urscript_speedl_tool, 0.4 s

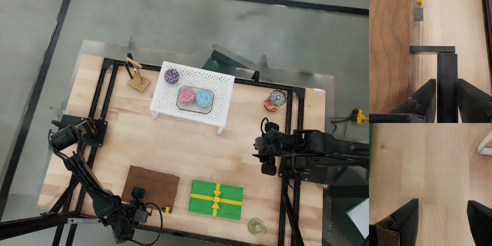R 268 929 156, -46 89 8, 17 0 99, 33. L -166 1081 -77, 45 89 -11, -23 0 -97, 13. Camera 1147, 0 96 27, 100 0 0

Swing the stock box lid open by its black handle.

speedl(in_tool([0.000, 0.000, 0.000, 0.00, 0.00, 0.00]), a=5) # right
rq_move(147) # right
speedl(in_tool([0.089, -0.071, -0.180, 0.00, 0.00, 0.00]), a=5) # left
rq_move(244) # left
